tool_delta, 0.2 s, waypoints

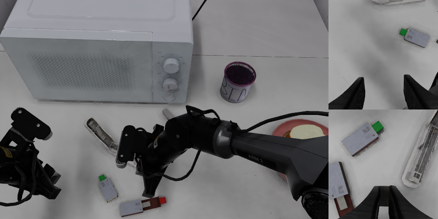R -40 638 262, -40 91 5, 12 0 99, 10. L -228 552 219, 19 94 29, 82 1 -57, 43. Camera 708, 2 83 56, 100 -2 0

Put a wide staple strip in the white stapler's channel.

R525535512488495532496 L500500500500500500501
